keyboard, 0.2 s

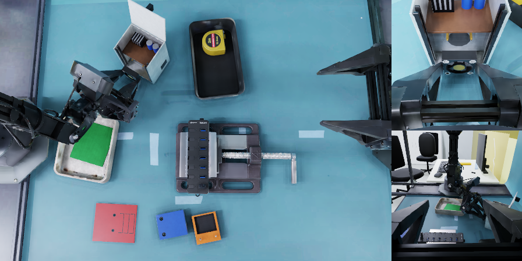R 184 484 155, -100 -3 0, 0 -3 100, 70. L -185 767 296, 46 50 73, 85 0 -53, 39. Camera 806, -3 98 22, 100 3 0

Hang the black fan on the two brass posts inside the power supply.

L> d3 w5 x15
